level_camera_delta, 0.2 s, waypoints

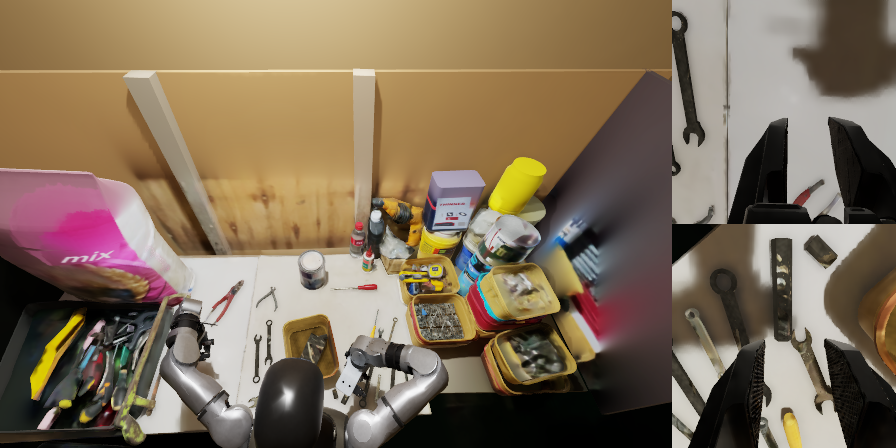R 73 956 213, -11 98 -16, -85 -1 53, 31. L -389 920 268, 3 98 -18, -99 1 -15, 22. Camera 1051, 2 75 66, 100 -2 0

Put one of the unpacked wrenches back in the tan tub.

R501522491500500498499 L500500500501500500499
